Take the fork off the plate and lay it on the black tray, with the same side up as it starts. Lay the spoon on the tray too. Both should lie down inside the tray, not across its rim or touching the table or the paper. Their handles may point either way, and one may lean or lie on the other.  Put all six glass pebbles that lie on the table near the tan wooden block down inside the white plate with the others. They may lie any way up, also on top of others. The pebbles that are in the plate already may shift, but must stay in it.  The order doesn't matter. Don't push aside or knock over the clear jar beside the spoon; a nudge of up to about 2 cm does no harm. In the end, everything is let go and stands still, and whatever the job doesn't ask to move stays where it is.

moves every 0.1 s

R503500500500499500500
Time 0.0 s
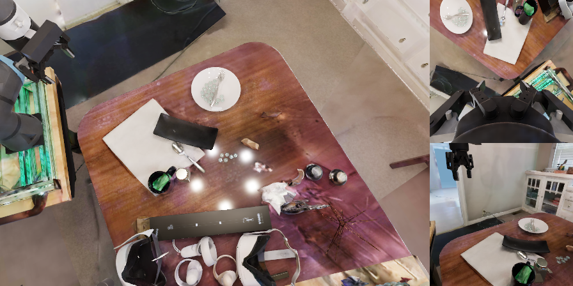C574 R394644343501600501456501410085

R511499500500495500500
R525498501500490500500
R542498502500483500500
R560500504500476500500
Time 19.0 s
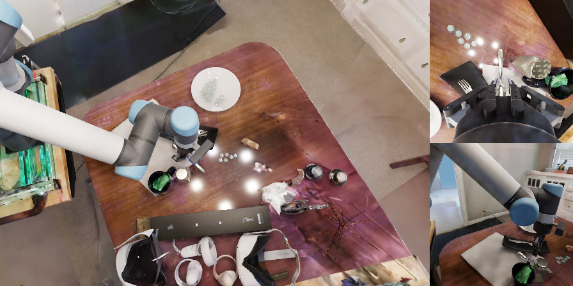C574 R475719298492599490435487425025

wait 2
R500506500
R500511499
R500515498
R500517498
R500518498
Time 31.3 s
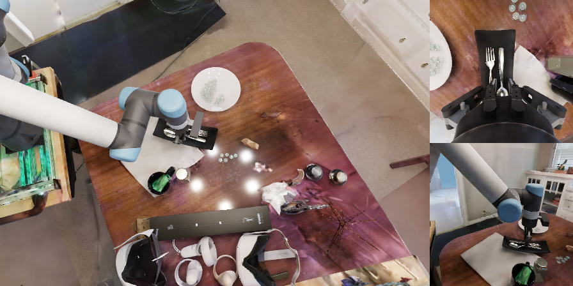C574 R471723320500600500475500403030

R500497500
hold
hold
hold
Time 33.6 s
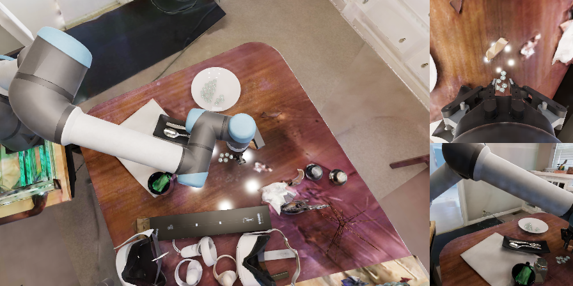C574 R521721300501600500535500406030

R501505499
R500504500
R499503500
R499502500
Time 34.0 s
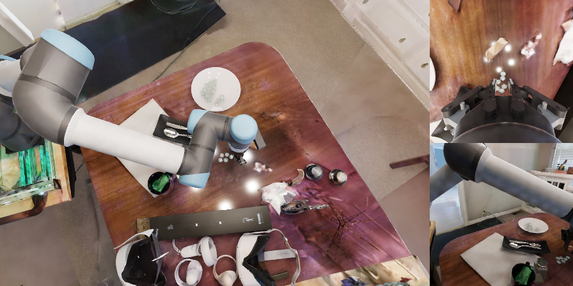C574 R521722300500600500535500406030

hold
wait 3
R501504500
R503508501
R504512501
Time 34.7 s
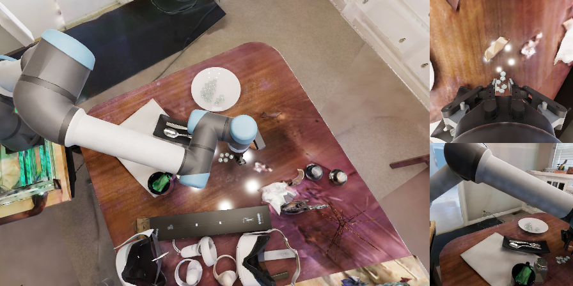C574 R521723300500600500535500406030

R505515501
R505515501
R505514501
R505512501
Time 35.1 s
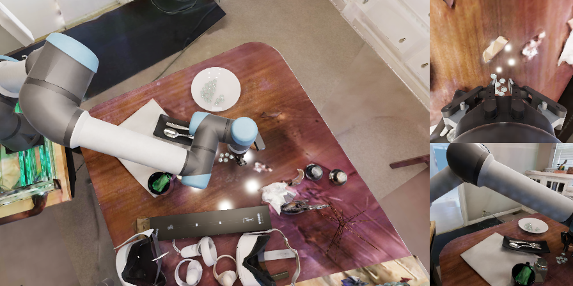C574 R522727300500600500534500406030

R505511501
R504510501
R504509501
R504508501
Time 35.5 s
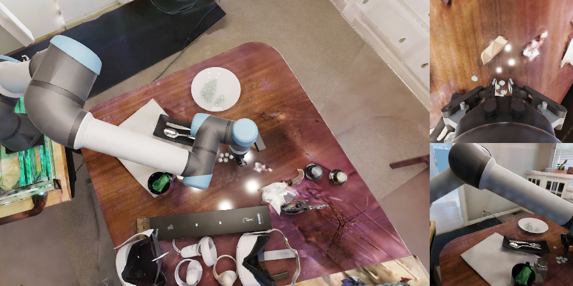C574 R523729300500600500534500406030

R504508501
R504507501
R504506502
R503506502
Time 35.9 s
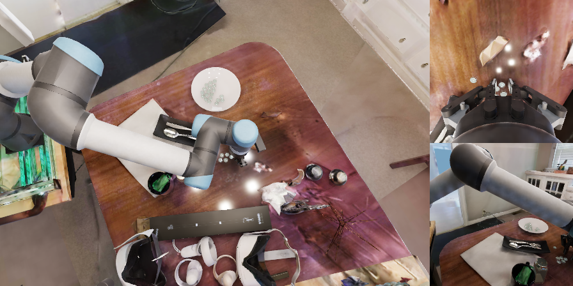C574 R523731300500600500534500406030

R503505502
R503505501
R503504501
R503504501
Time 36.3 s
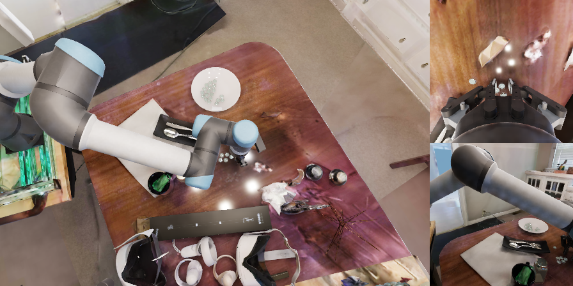C574 R524732300500600500534500406030

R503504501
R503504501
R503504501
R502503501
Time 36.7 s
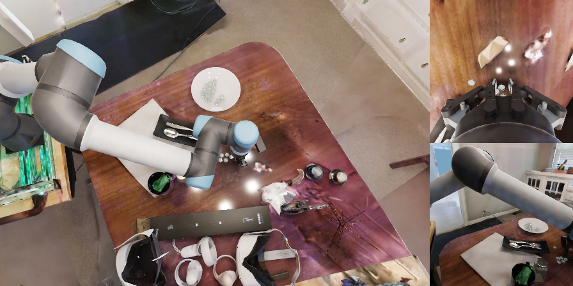C574 R524733300500600500534500406030

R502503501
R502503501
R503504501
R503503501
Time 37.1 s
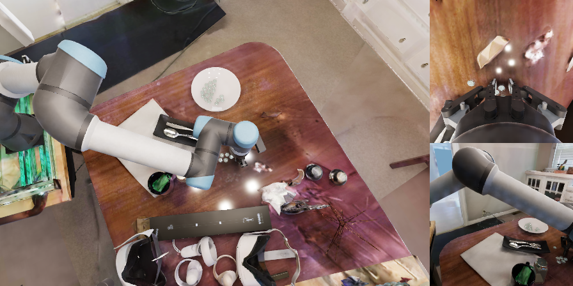C574 R524734300500600500534500406030

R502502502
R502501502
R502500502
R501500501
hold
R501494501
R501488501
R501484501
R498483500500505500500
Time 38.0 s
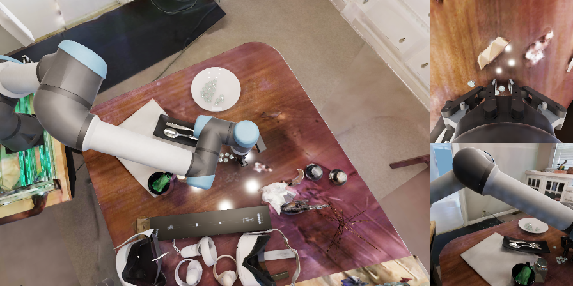C574 R524734300499600500534500406030

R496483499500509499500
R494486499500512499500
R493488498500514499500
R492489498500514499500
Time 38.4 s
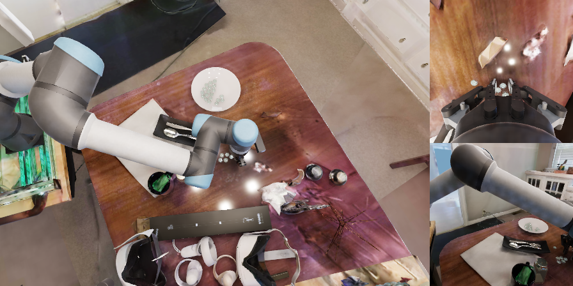C574 R523732300500600500526500404030

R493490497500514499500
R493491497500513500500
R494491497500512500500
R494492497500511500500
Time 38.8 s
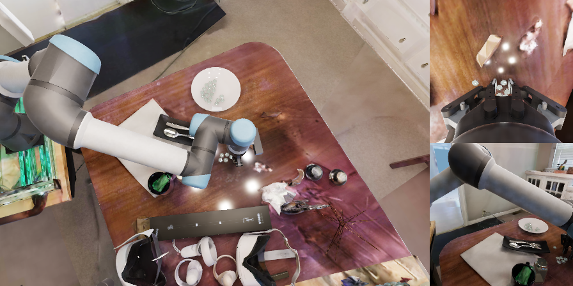C574 R521731300500600500516500401030

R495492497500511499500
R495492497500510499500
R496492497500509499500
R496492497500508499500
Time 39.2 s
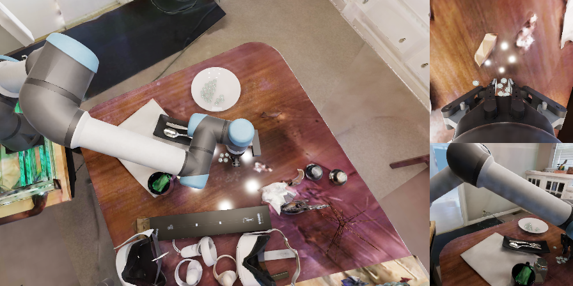C574 R520730300500600500508500400030

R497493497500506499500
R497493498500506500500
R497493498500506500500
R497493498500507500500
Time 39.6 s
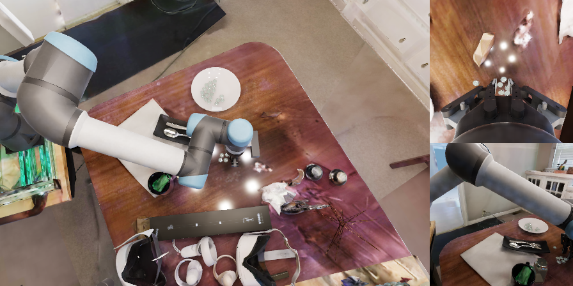C574 R520730300500600500503500400030

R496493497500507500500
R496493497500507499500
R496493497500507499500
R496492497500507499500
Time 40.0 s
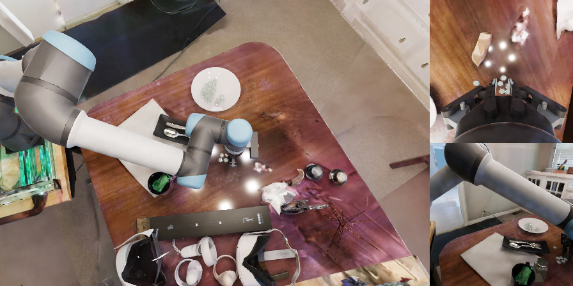C574 R519729300500600500498500400030

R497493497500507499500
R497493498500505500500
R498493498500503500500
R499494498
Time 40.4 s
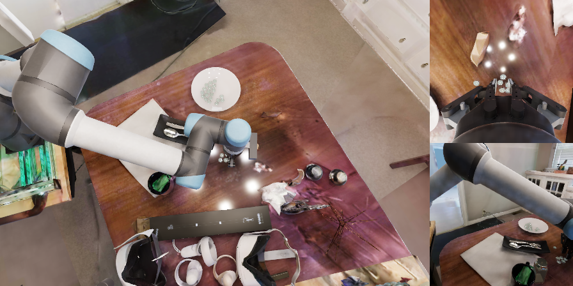C574 R518729300500600500493500400030

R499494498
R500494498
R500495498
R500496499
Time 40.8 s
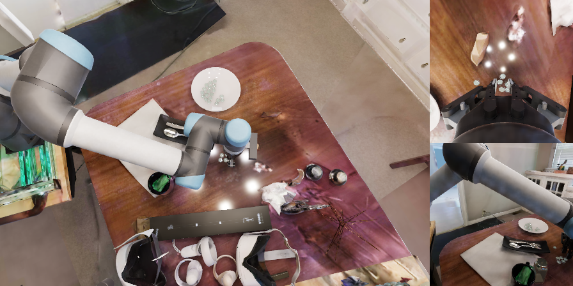C574 R518728299500600500492500400030

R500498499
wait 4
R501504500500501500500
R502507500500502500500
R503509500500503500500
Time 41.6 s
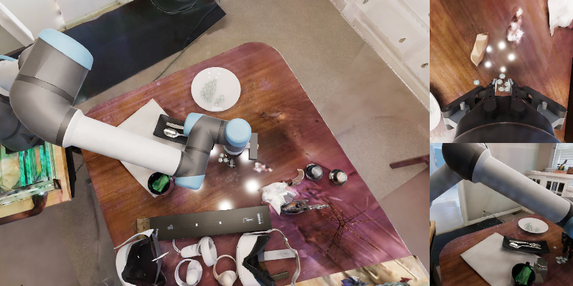C574 R518727299500600500492500400030

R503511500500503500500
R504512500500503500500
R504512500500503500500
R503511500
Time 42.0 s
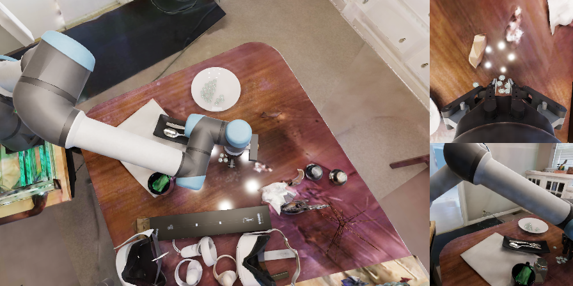C574 R519729299500600500489500401030

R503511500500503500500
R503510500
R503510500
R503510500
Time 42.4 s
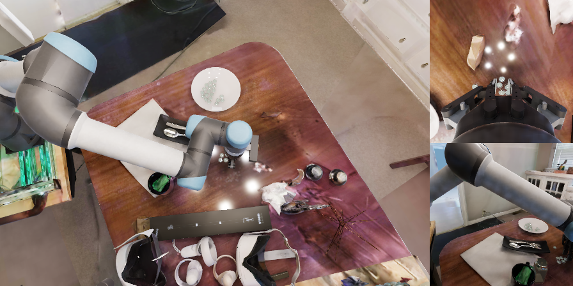C574 R519731299500600500487500401030

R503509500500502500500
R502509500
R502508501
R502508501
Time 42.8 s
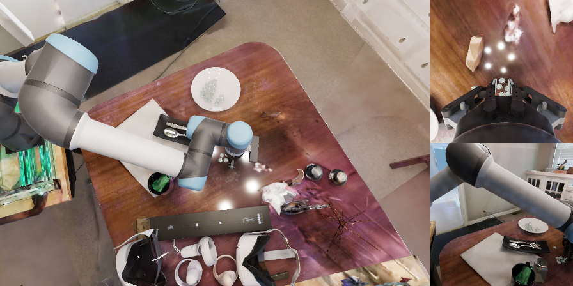C574 R520732299500600500486500401030

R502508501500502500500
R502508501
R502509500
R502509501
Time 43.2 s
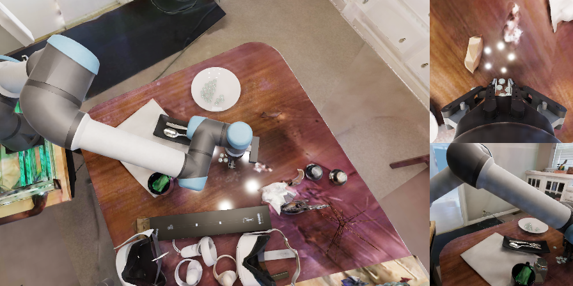C574 R520732298500600500485500401030

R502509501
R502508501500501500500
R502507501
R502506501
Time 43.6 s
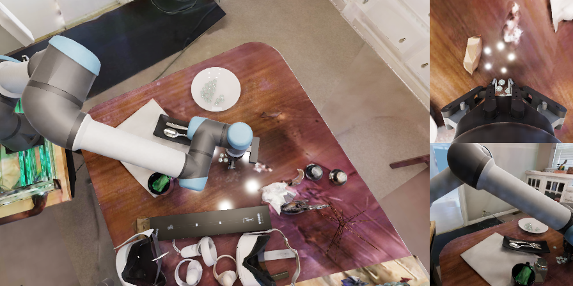C574 R520733298500600500484500401030

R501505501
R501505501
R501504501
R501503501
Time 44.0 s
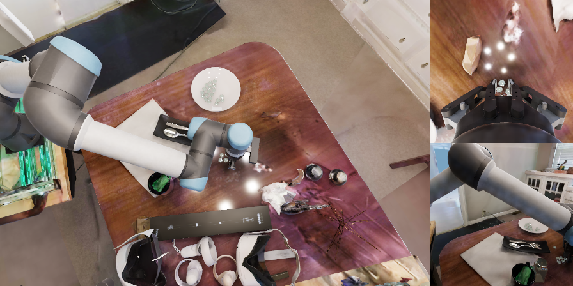C574 R520734298500600500484500401030

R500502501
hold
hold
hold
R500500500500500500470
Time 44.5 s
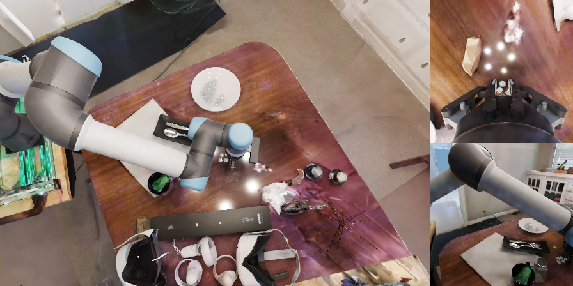C574 R521735299500600500484500401030

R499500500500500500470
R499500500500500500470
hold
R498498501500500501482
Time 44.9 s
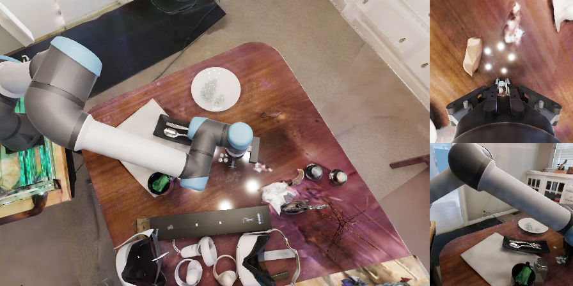C574 R521734299501600500484500401016

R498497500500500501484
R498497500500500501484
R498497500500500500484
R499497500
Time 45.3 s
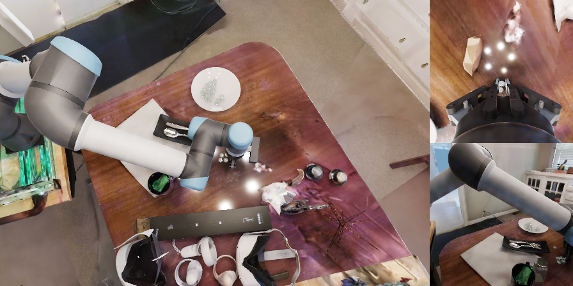C574 R520734299500600500484500401016

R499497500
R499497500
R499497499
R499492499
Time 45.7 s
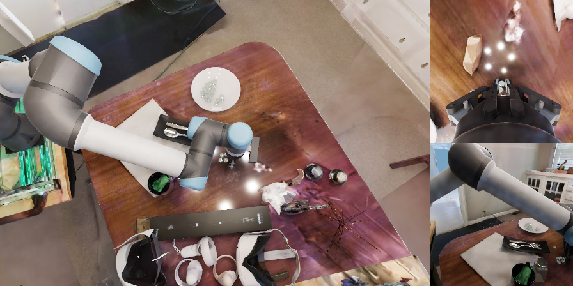C574 R520734299500600500484500401016

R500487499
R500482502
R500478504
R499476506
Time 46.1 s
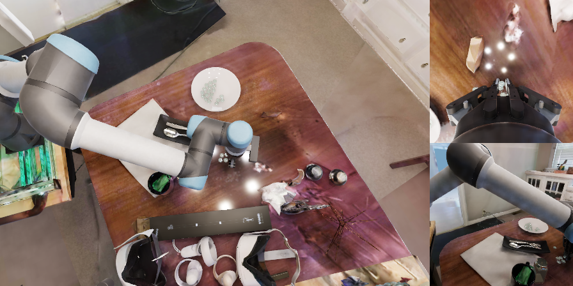C574 R520731299500600500484500401016

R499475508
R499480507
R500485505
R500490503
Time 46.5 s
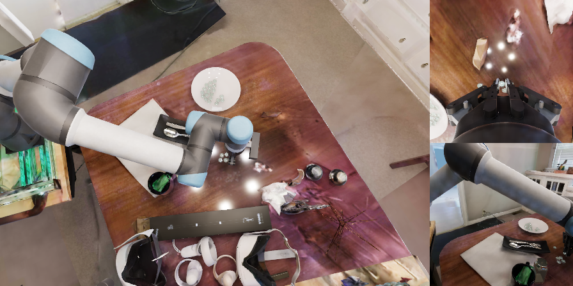C574 R519727301500600500484500401016

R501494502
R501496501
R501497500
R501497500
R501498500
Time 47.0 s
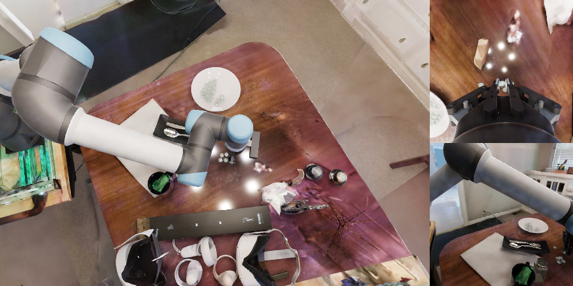C574 R519726301500600500484500401016

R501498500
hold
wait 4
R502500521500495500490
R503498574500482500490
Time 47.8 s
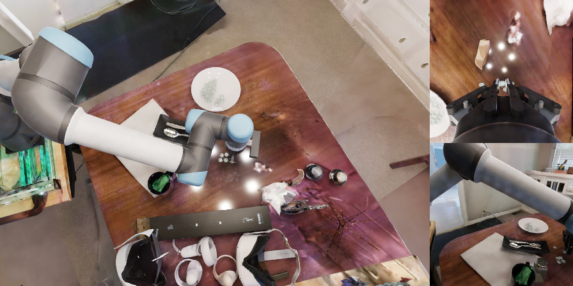C574 R520725303500600500485500401016

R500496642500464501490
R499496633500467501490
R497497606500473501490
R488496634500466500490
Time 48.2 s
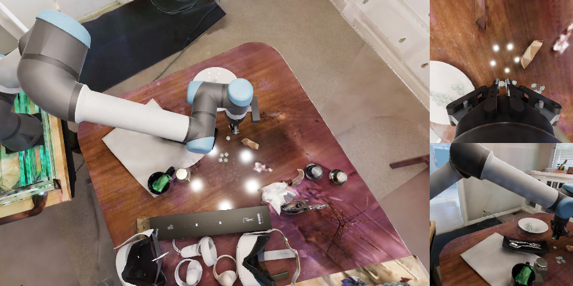C574 R520725332500600500510500400016

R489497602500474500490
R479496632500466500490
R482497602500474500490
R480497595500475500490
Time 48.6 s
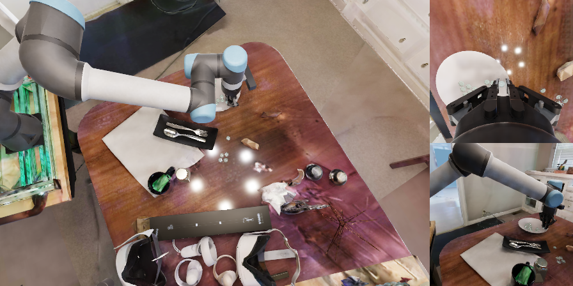C574 R517724360500600500534500406016

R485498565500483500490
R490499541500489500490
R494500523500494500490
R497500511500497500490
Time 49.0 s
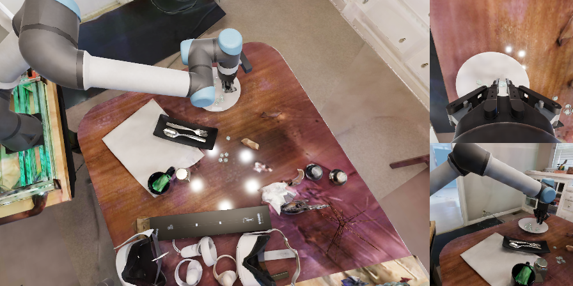C574 R514723372500600500544500410016

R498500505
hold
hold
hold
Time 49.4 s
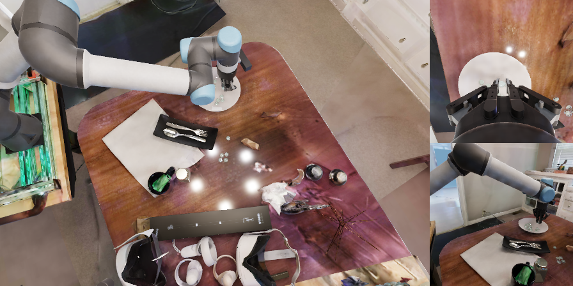C574 R514723373500600500545500411016

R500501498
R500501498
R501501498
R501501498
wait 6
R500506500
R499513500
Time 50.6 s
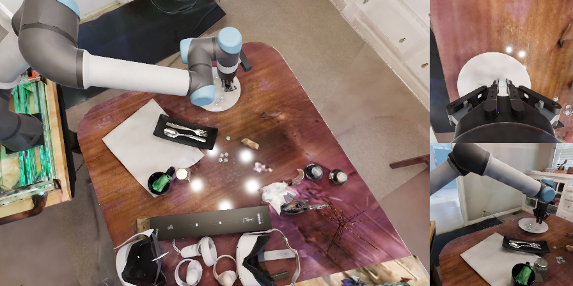C574 R514723373500600500545500411016

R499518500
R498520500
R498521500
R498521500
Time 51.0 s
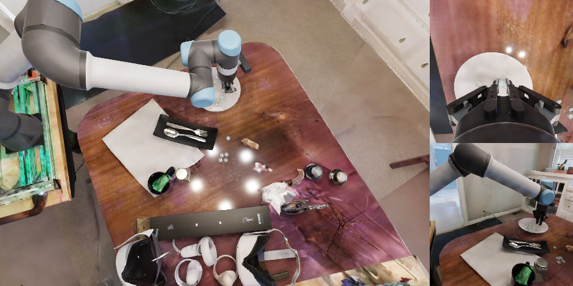C574 R514727373501600500545500411016

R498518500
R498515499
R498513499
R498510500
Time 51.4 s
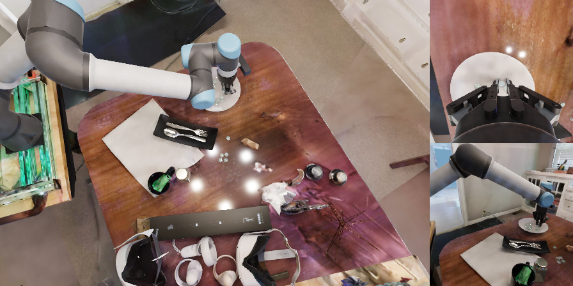C574 R514730373501600500545500411016

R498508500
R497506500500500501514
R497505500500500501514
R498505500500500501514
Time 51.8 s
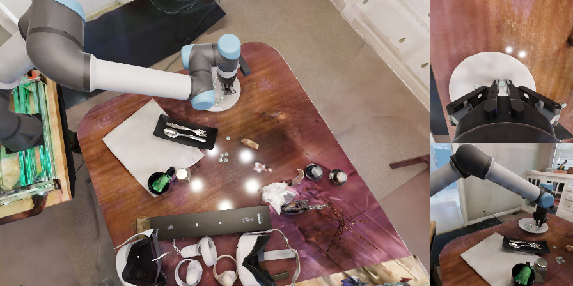C574 R514730373501600500545500411018

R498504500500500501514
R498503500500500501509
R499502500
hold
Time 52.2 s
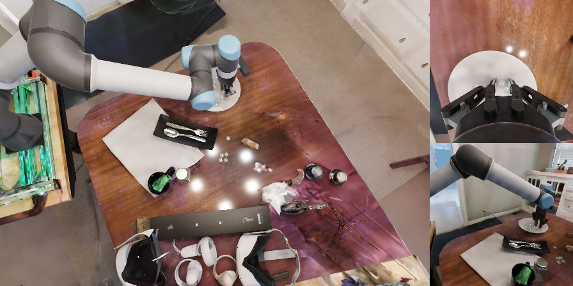C574 R514731373500600500545500411030

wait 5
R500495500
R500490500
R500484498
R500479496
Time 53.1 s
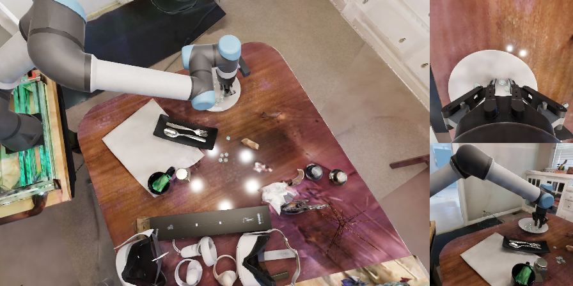C574 R513731372499600500545501411030

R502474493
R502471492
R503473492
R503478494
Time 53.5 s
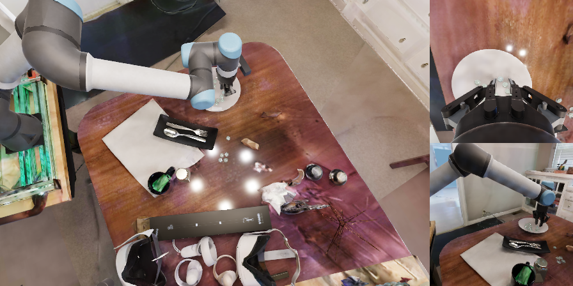C574 R513726371499600500545501411030

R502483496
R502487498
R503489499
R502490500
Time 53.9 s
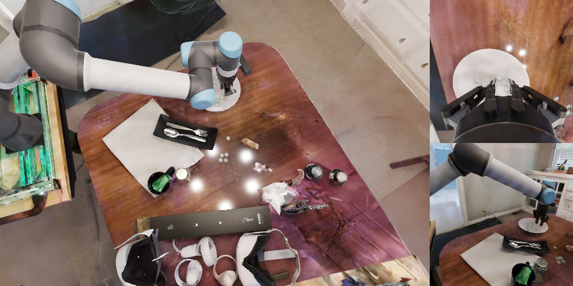C574 R513725370499600500545501411030

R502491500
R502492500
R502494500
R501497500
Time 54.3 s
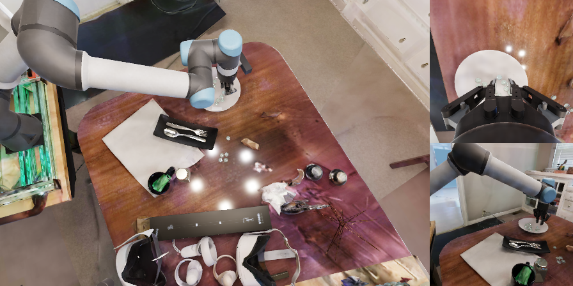C574 R514723370500600500545500411030

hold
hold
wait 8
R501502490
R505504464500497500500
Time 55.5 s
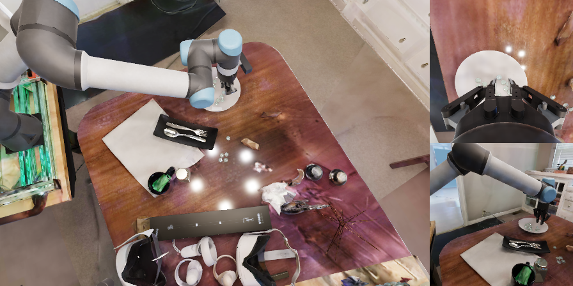C574 R514722369500600500545500411030

R509506427500495500500
R511509388500492500500
R509509354500489500500
R507506378500491499500
